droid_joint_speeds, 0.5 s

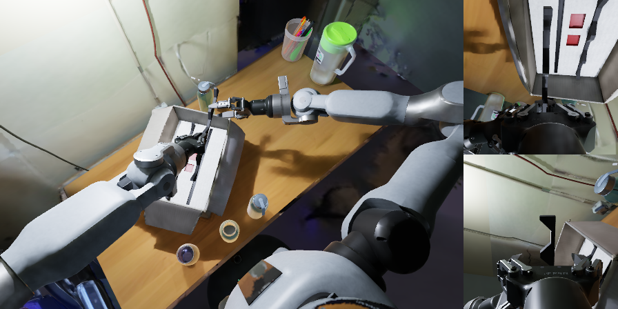R joints -139 -9 75 107 147 -15 -23, 522 -219 300, 66 73 -20, 7 -32 -94, 92. L joints -47 -63 94 -110 57 -11 15, 481 -147 279, 35 -67 -66, 82 56 -12, 10. Camera 147 11 963, 30 -25 -92, -63 -77 0

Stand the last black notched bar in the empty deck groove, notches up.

[0.04, 0.20, -0.02, -0.08, -0.49, -0.26, -0.29, 0.10, -0.05, -0.01, 0.05, -0.02, -0.03, -0.14, 0.04, 1.00]
